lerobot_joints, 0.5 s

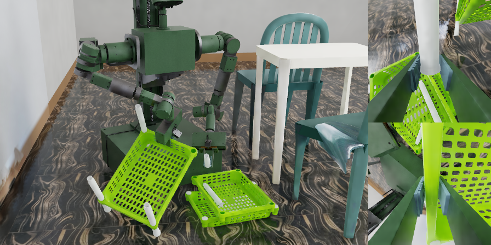R joints -1 72 -21 -77 126 74 13, 377 -157 400, -46 23 -86, 46 -76 -45, 19. L joints -81 -101 144 -110 26 63 -8, 435 4 282, 63 -44 -64, -62 -78 -8, 28. Camera 1907 -905 1111, -83 44 -34, 47 88 0
{"right_j1.pos": -0.7, "right_j2.pos": 72.5, "right_j3.pos": -21.5, "right_j4.pos": -76.8, "right_j5.pos": 126.5, "right_j6.pos": 74.1, "right_j7.pos": 13.2, "right_grip.pos": 23, "left_j1.pos": -80.6, "left_j2.pos": -100.5, "left_j3.pos": 143.6, "left_j4.pos": -109.6, "left_j5.pos": 26.0, "left_j6.pos": 63.0, "left_j7.pos": -7.9, "left_grip.pos": 32}

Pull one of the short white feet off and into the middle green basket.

{"right_j1.pos": -0.6, "right_j2.pos": 72.4, "right_j3.pos": -21.4, "right_j4.pos": -76.7, "right_j5.pos": 126.6, "right_j6.pos": 74.4, "right_j7.pos": 13.0, "right_grip.pos": 0, "left_j1.pos": -94.2, "left_j2.pos": -102.3, "left_j3.pos": 133.9, "left_j4.pos": -92.4, "left_j5.pos": 6.0, "left_j6.pos": 73.8, "left_j7.pos": -16.1, "left_grip.pos": 0}
